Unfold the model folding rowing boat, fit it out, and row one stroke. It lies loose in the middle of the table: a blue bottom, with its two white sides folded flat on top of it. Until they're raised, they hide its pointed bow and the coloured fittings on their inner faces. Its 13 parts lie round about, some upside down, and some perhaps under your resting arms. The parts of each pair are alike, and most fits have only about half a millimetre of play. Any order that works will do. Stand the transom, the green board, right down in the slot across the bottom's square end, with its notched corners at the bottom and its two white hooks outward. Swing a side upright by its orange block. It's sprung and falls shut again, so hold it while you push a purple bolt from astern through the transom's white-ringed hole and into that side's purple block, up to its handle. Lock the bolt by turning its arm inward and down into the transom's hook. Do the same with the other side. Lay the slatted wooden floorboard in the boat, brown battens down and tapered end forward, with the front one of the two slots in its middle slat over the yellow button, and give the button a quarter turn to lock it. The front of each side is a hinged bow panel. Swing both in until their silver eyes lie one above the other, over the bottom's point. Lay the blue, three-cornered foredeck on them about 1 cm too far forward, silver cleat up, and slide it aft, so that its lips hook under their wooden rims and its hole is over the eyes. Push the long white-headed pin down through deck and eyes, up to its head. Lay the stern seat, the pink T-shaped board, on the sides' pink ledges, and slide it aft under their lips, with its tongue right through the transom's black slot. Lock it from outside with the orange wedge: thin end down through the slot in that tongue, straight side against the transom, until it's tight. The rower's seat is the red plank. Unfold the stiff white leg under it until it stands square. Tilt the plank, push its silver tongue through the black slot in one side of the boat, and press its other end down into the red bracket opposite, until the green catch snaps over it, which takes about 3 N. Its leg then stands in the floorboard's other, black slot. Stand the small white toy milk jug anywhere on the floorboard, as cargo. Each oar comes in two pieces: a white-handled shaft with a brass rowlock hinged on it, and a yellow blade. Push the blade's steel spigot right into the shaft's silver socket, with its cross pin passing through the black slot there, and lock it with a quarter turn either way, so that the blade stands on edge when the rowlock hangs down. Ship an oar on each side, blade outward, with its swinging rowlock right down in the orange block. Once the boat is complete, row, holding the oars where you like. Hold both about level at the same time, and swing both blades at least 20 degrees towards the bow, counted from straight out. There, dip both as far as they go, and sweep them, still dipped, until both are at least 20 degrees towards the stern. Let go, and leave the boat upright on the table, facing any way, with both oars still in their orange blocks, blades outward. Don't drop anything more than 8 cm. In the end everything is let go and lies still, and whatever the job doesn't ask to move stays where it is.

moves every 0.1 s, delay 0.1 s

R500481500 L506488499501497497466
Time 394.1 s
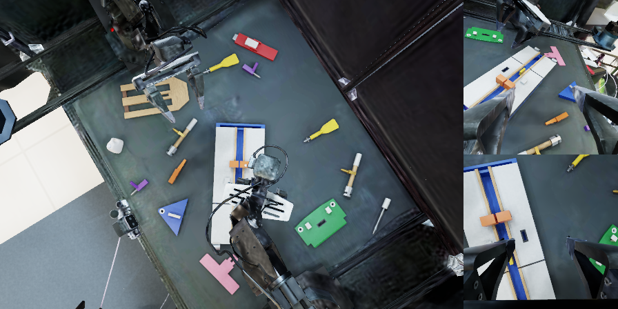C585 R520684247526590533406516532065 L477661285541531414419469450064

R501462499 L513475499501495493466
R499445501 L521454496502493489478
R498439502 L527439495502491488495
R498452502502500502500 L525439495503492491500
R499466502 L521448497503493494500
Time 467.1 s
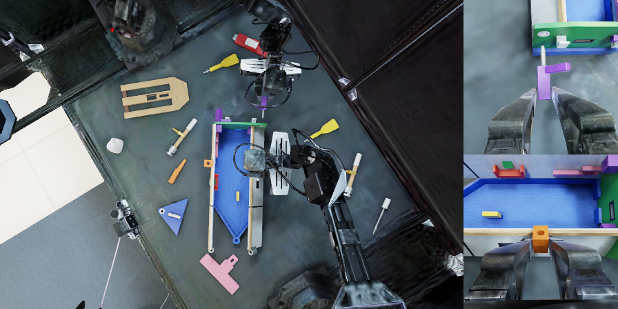C585 R516698259442581503496501400018 L523700304491581442400492503013

R511497500501501523490
R511498500500501523490
R511499500500501523490
R511500499500501523490
R510501499500501521490
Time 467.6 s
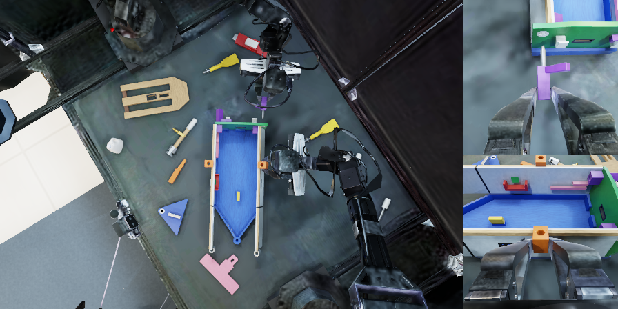C585 R520696259420560504496501400018 L523700304491581442400492503013

R507502499500501516490
R507502499500501514490
R507503500500501515490
R507503500500501515490
R506503499500501513490
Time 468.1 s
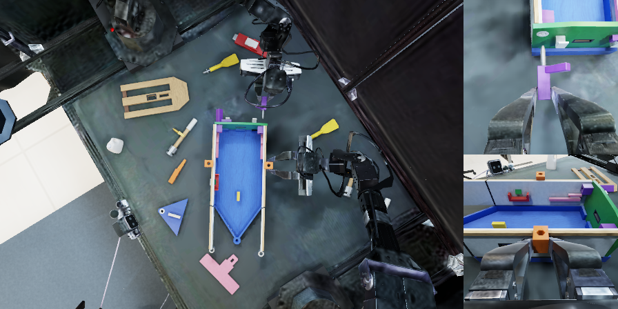C585 R523696259408539505495501400018 L523700304491581442400492503013

R505503500500500511490
R503503500500500507490
R501502500500500504490
R502502501
R502502501
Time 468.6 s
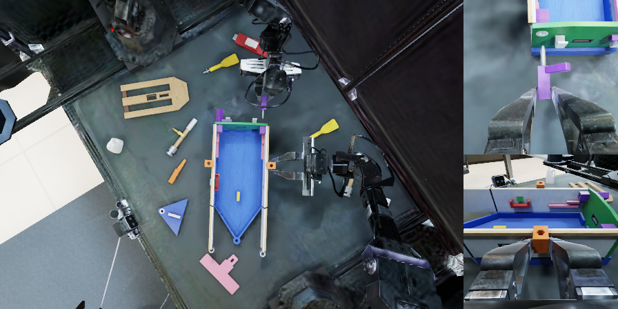C585 R524696259405531505495501400018 L523700304491581442400492503013

R502503500
R502503500
R502502501
R501502500
R502501501
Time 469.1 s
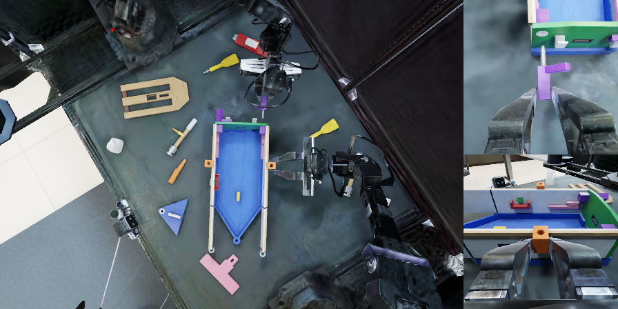C585 R524696259405530505495501400018 L523700304491581442400492503013

R502502501
R501502500
R502502501
R502502501
hold
R501502500
R501502500
R501502500
R501502500
R501501501 L499500498
R502501501 L499499496
R501502500 L499498494
R501502500 L499498490500500500490
R501502501 L499499491
R501501501 L501498491
R502502501 L501498493
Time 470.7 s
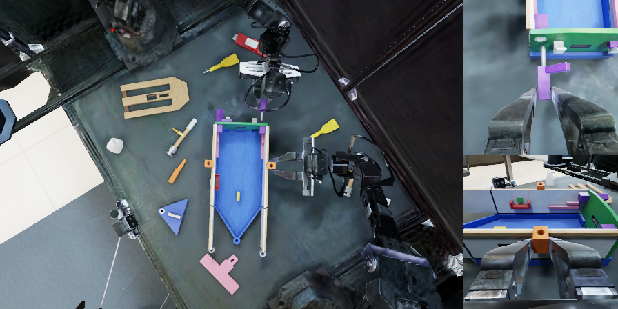C585 R524696259405530505495501400018 L523700302491581442400490503013

R502502501 L501498494
R502502500 L502498495
R501502500 L502498494
R501502500 L502498494
R501502500 L501498492
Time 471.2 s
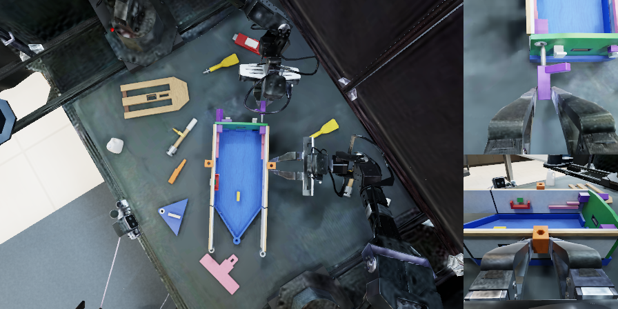C585 R524696259405530505495501400018 L523700301491581442400490502013

R501502500 L501498492
R501502500 L501498493
R501501501 L500498493
R502501501 L500499494
R502502501 L500498495
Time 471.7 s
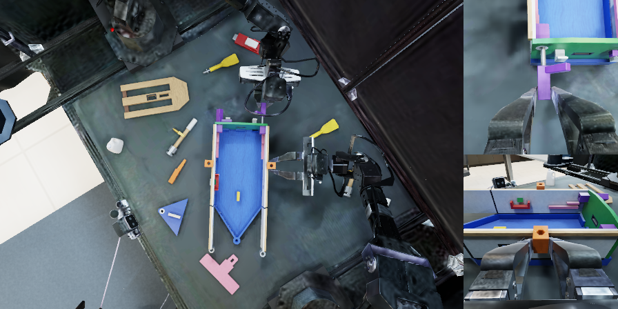C585 R524696259405530505495501400018 L523700300491581442400491502013

R501502500 L500498495
R501502500 L500498495
R501502500 L500499497
R501502500 L500498497
R501502500 L500499498
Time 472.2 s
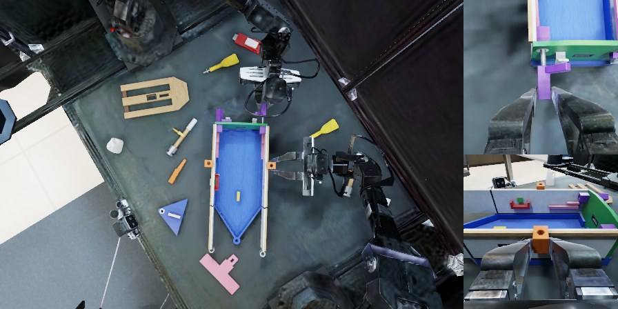C585 R524696259405530505495501400018 L523700299491581442400491502013

R501501501 L500499498
R501502500
R501502500
hold
R501501501
R501502500 L499500499
R501502500
R502502501 L499500496
R501502500 L500500494
R501502500 L499500491
R502502501 L499500490
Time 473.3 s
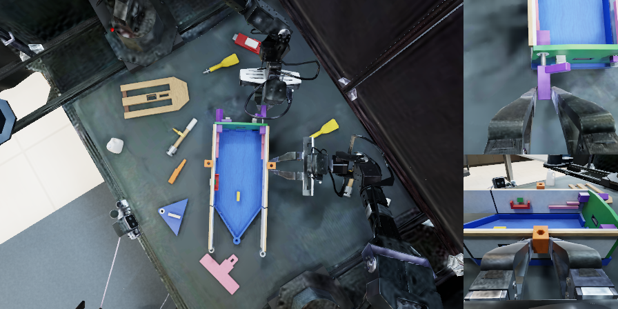C585 R524696259405530505495501400018 L523700297491581442400491502013

R501501501 L499499491
L498499491
R502502501 L498498491
R501502500 L497498490
R501502500 L497498491
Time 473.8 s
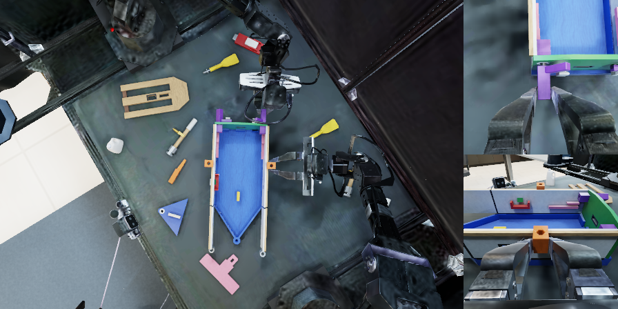C585 R524696259405530505495501400018 L523700295492581442400491501013

R502502501 L496498491
R501502500 L496497492
R501502500 L496497492
R501502500 L497497493
R502502501 L496498492
R501502500 L497498493
L496497493
R502502501 L497497493
L497498493
R502502501 L497498494
R501502500 L497498494
R502502501 L497498493
R501502500 L497498494
R501502500 L496498494
R501502500 L497498493
R501502500 L497499494499501495490
R501502500 L499499495499500491490
R501502500 L499499496499500484490
